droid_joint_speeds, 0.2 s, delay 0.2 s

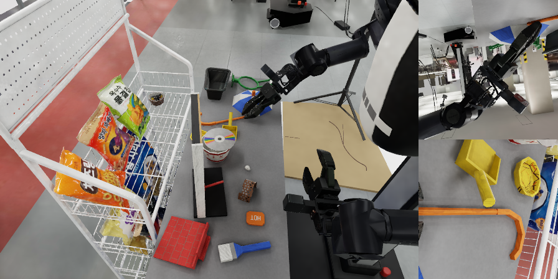R joints 28 -43 -3 -113 -32 27 12, 395 -307 16, 70 32 -64, 41 -91 -1, 23. L joints 25 5 4 -116 26 79 -69, 176 -17 107, 10 -99 -2, -14 -3 99, 94. Camera 433 588 763, 9 -69 -71, -99 -13 -1

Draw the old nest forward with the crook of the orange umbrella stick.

[0.00, 0.01, 0.00, -0.03, 0.01, 0.05, -0.05, 1.00, 0.00, 0.00, 0.00, 0.00, 0.00, 0.00, 0.00, 0.00]
